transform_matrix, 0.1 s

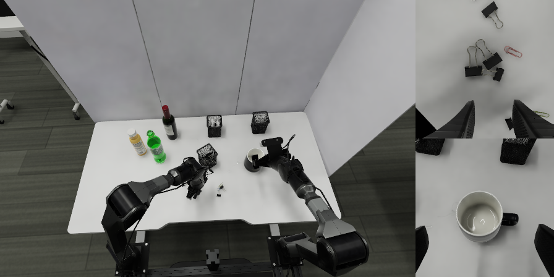R 334 -248 200, 64 12 -75, 18 -98 -1, 99. L 245 36 91, 4 -4 -100, 86 -50 5, 34. Camera -95 -14 1040, 53 0 -85, -3 -100 -2
right matrix: 0.744 0.178 0.644 0.334 0.129 -0.984 0.122 -0.248 0.656 -0.008 -0.755 0.200; gripper: 0.099
left matrix: 0.506 0.862 0.041 0.245 0.863 -0.504 -0.037 0.036 -0.011 0.054 -0.998 0.091; gripper: 0.034

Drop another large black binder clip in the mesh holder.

right matrix: 0.743 0.178 0.645 0.334 0.130 -0.984 0.122 -0.248 0.656 -0.007 -0.754 0.200
left matrix: 0.476 0.879 0.007 0.228 0.880 -0.476 0.000 0.044 0.004 0.007 -1.000 0.071; gripper: 0.033
